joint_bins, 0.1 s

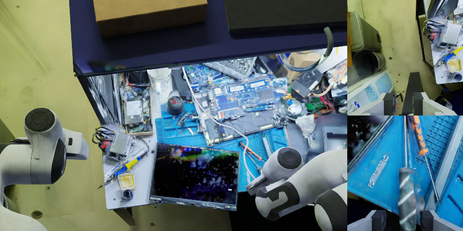R joints 12 5 3 -173 -4 177 35, 280 -308 54, -2 0 -100, 49 -87 -1, 38. L joints 9 -34 -15 -154 -1 117 47, 342 373 305, -7 13 -99, -9 -99 -12, 19. Camera 10 44 1548, 33 -2 -94, -7 -100 0

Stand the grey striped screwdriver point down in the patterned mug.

128 128 128 128 128 128 128 122 128 128 129 128 128 129 128 66
